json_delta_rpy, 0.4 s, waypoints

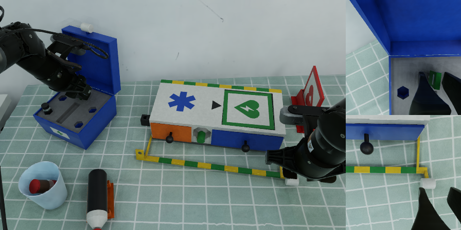R 291 -192 67, 25 -5 -97, -16 -99 0, 32. L 512 266 85, 37 -21 -91, -50 -87 -1, 29. Camera 10 22 557, 66 3 -75, 0 -100 -4

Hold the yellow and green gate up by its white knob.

{"right": {"position": {"x": -0.4, "y": 0.5, "z": -0.3}, "rotation": {"roll": 0.3, "pitch": 0.2, "yaw": -0.2}, "grip": 0.33}, "left": {"grip": 0.26}}
